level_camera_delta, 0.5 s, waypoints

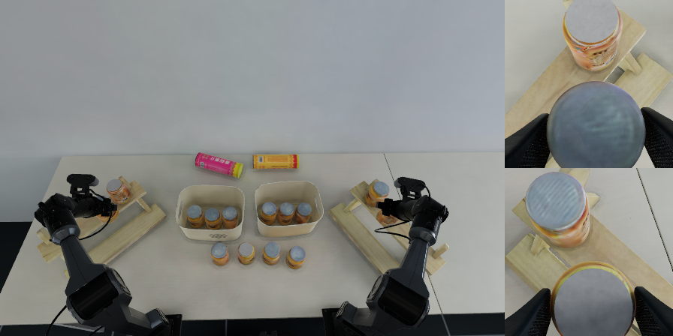R 487 836 411, 11 89 45, 97 0 -24, 63. L -484 830 414, -1 89 46, 100 2 -1, 63. Camera 1085, 1 82 57, 100 -1 0

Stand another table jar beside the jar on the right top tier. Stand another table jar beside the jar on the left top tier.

R527524526500510500459 L455524534501487499459
